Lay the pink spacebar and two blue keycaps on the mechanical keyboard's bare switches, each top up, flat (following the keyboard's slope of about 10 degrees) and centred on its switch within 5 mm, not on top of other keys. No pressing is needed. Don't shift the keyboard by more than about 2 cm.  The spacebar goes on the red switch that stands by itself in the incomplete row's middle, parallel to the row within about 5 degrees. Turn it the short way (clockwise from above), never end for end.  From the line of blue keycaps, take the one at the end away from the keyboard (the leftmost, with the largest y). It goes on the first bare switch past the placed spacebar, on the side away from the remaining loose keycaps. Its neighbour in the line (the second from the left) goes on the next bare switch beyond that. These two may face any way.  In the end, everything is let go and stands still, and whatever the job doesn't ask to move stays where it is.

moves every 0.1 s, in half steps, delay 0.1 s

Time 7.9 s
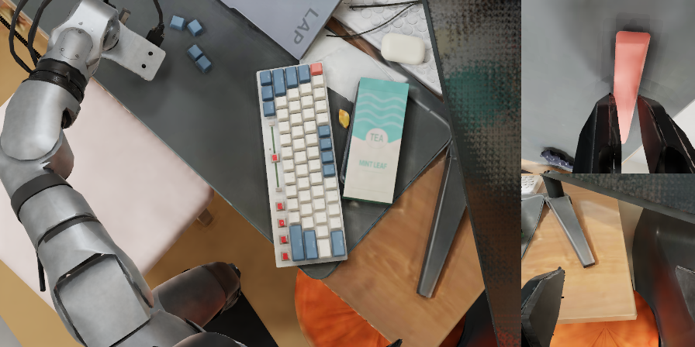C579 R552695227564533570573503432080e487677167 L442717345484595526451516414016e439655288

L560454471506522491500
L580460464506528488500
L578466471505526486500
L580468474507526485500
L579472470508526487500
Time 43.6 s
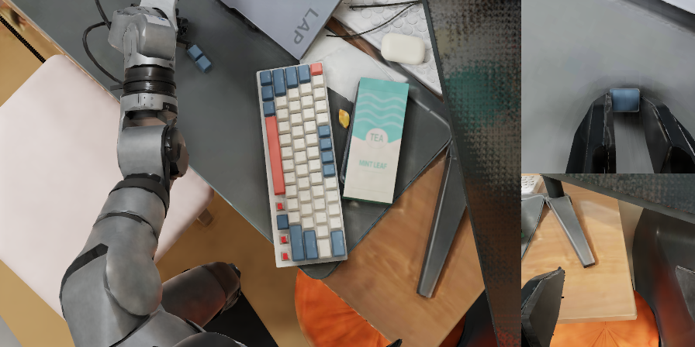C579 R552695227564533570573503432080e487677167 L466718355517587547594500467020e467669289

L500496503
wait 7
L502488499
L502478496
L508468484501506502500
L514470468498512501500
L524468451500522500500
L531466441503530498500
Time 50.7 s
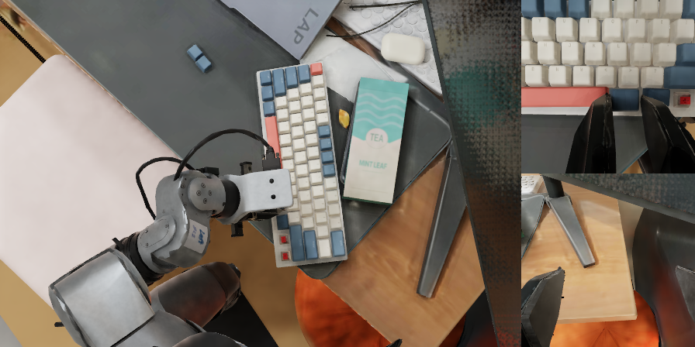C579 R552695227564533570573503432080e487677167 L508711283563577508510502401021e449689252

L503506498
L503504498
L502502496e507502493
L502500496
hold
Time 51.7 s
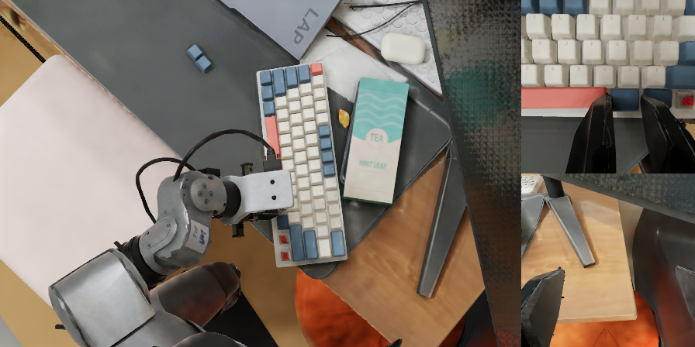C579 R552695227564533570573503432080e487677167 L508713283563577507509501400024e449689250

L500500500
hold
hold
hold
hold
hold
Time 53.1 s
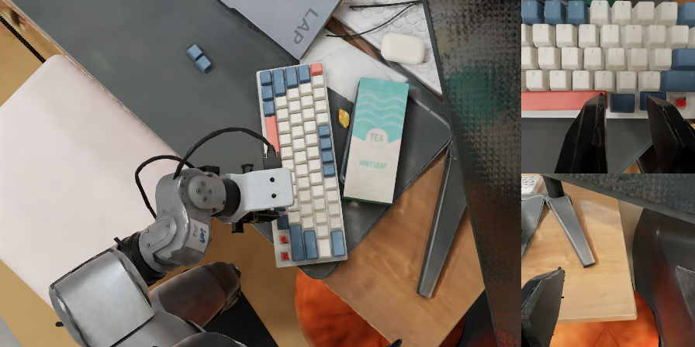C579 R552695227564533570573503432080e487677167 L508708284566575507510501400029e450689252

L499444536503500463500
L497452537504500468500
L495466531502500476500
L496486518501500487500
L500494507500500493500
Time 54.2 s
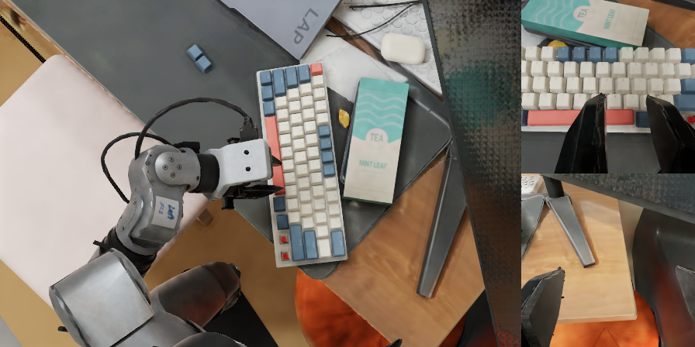C579 R552695227564533570573503432080e487677167 L508699290580560509510501400029e450689250

hold
hold
hold
hold
hold
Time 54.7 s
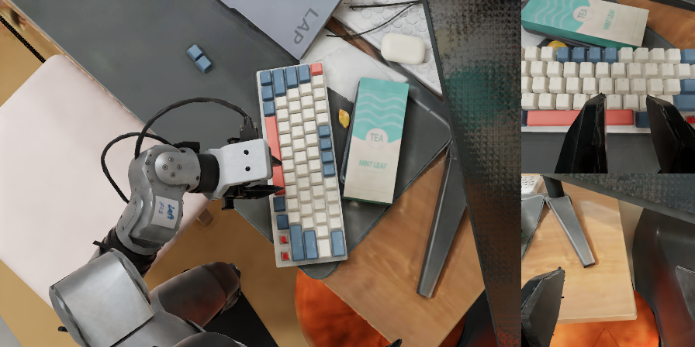C579 R552695227564533570573503432080e487677167 L508699290580559508510501400029e450689250

hold
hold
hold
hold
hold
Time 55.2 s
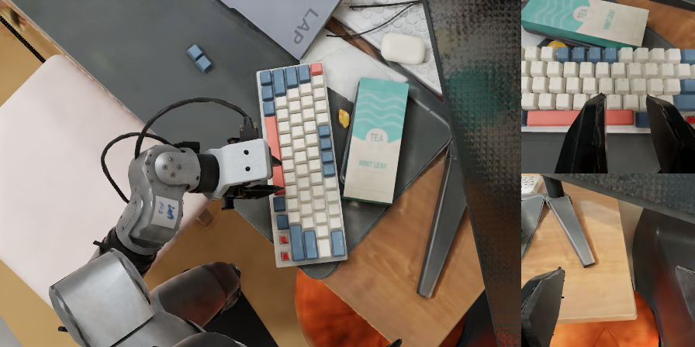C579 R552695227564533570573503432080e487677167 L508699290580559508510501400029e450689250

done
